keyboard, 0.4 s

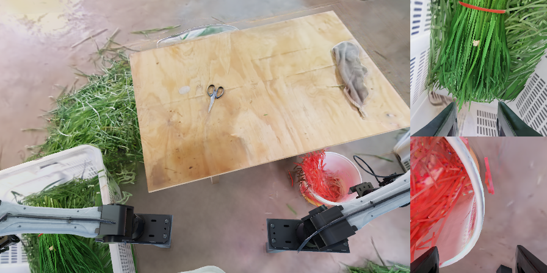R 550 997 232, -8 99 13, 31 15 -94, 62. L -664 832 66, 1 100 0, 78 -1 63, 33. Camera 1220, -4 88 47, 100 4 0

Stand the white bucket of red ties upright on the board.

R> f11 w1 x1
